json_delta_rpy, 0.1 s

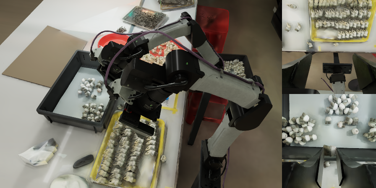R 496 13 160, 72 -2 -69, -1 -100 2, 24. L 271 295 321, 47 1 -88, 1 -100 -1, 87. Camera 191 660 908, 14 -62 -77, -98 -21 -1

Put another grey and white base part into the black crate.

{"right": {"position": {"x": 15.4, "y": -2.7, "z": -21.2}, "rotation": {"roll": 0.2, "pitch": -0.7, "yaw": -0.4}, "grip": 0.14}}
